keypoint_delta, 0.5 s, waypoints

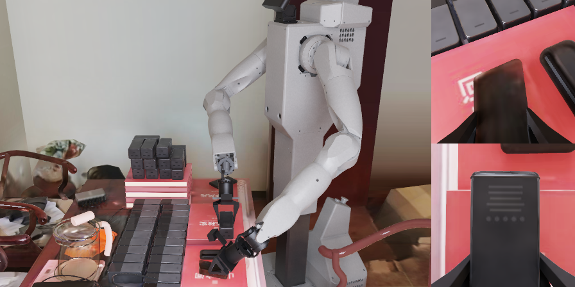R 41 885 1559, 1 90 -44, -100 1 0, 54. L -6 926 1318, -64 71 30, 42 0 91, 44. Camera 996, 0 34 94, 100 0 0

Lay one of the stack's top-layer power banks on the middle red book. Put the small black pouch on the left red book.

R500499499516500501484501500 L501501501513500531485501464
